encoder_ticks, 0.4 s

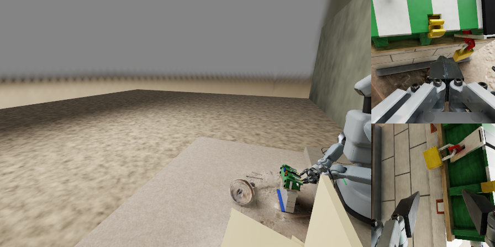R joints -69 50 -25 90 -50 -3 14, 337 -30 232, 68 61 -41, 49 5 87, 53. L joints 91 -66 -4 -112 -40 22 -25, 327 89 256, 65 -24 -72, -7 -96 26, 0. Camera 602 1836 1219, 44 -86 -28, -89 -45 0
1259,2613,1762,3071,1482,2010,2210,53,3084,1301,2006,774,1593,2303,1763,0

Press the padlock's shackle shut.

1253,2603,1767,3076,1486,2014,2217,54,3084,1301,2006,774,1593,2303,1763,0
